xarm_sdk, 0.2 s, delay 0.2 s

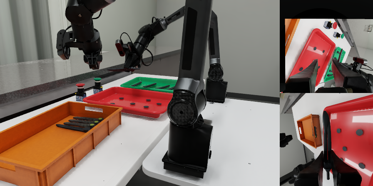R 338 -90 146, 6 78 -62, -1 -62 -78, 12. L 348 129 196, 32 -62 -71, 40 -59 70, 31. Camera -89 745 293, 39 -88 -27, -91 -41 0
right.set_servo_cartesian([338.3, -89.6, 146.1, -128.2, -1.9, -2.9])
right.set_gripper_position(104)
left.set_servo_cartesian([347.9, 128.6, 195.8, 135.5, 3.5, 31.1])
left.set_gripper_position(267)

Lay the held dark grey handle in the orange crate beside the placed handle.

right.set_servo_cartesian([329.8, -40.5, 224.0, -114.1, 11.5, -11.2])
right.set_gripper_position(0)
left.set_servo_cartesian([344.5, 89.1, 239.3, 123.1, 17.7, 31.1])
left.set_gripper_position(271)
